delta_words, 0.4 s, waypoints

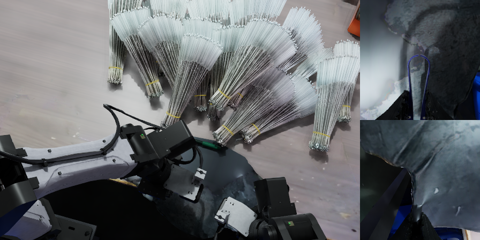R 210 842 43, -12 99 4, 52 3 85, 9. L 39 824 148, 33 93 -15, -38 -2 -93, 17. Camera 864, 7 93 35, 100 -7 0

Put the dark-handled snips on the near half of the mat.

R up 3 away 7 tipaway 2 close 9 L down 23 away 3 tipaway 1 tipleft 2 close 3
